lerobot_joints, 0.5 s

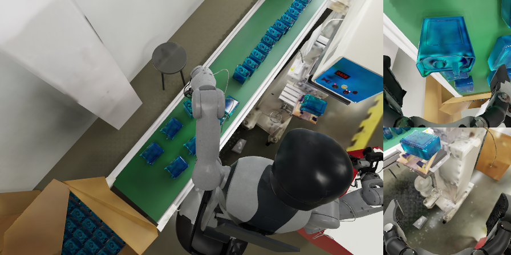R joints -95 -69 149 -118 -15 -47 73, 360 -452 239, 89 36 -28, 38 -93 1, 121. L joints 129 74 -78 -89 -41 -38 -38, 374 418 136, -20 9 -98, -61 -79 5, 120. Camera -46 295 1290, 23 8 -97, 31 -95 0
{"right_j1.pos": -94.7, "right_j2.pos": -68.5, "right_j3.pos": 148.7, "right_j4.pos": -117.7, "right_j5.pos": -14.5, "right_j6.pos": -47.3, "right_j7.pos": 73.1, "right_grip.pos": 100, "left_j1.pos": 128.6, "left_j2.pos": 74.2, "left_j3.pos": -77.8, "left_j4.pos": -88.8, "left_j5.pos": -41.2, "left_j6.pos": -38.1, "left_j7.pos": -37.8, "left_grip.pos": 100}

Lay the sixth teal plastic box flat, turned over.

{"right_j1.pos": -94.7, "right_j2.pos": -68.5, "right_j3.pos": 148.7, "right_j4.pos": -117.7, "right_j5.pos": -14.5, "right_j6.pos": -47.3, "right_j7.pos": 73.1, "right_grip.pos": 100, "left_j1.pos": 139.0, "left_j2.pos": 82.1, "left_j3.pos": -81.1, "left_j4.pos": -77.8, "left_j5.pos": -51.9, "left_j6.pos": -36.4, "left_j7.pos": -56.0, "left_grip.pos": 100}
